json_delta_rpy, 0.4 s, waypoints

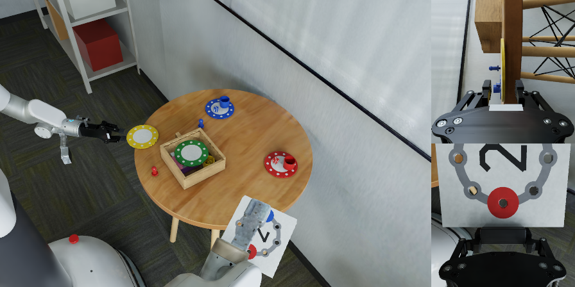R 444 -384 127, 37 21 -90, 51 -86 0, 50. L 381 254 4, 79 -61 -4, -3 2 -100, 30. Camera 223 -614 911, 35 56 -75, 86 -51 2

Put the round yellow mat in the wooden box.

{"right": {"position": {"x": 0.6, "y": 0.4, "z": 0.3}, "rotation": {"roll": -0.1, "pitch": -0.1, "yaw": 0.1}, "grip": 0.11}, "left": {"position": {"x": 2.2, "y": -2.4, "z": -2.8}, "rotation": {"roll": -0.4, "pitch": 0.4, "yaw": 0.0}}}
